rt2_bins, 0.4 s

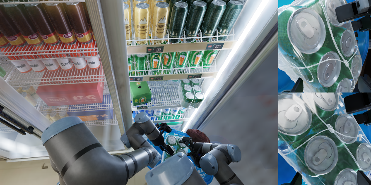R 338 -275 -45, 31 49 -82, 67 50 55, 88. L 304 -178 -40, -42 -54 -73, -59 -44 67, 88. Camera 73 2 890, 60 0 -80, -1 -100 0

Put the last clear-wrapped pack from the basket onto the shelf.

0 130 131 141 131 131 126 1 129 130 142 129 131 134 0
